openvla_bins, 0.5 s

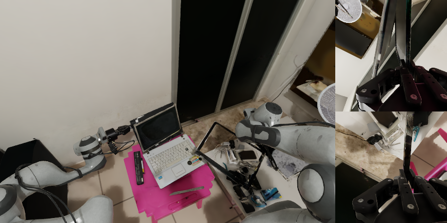R 420 146 1034, -6 47 88, -59 69 -41, 12. L -217 90 1110, 85 -36 39, -45 -11 88, 10. Camera 1234, -2 -68 -73

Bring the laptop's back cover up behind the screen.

90 115 114 148 131 109 1 129 128 126 130 127 129 1
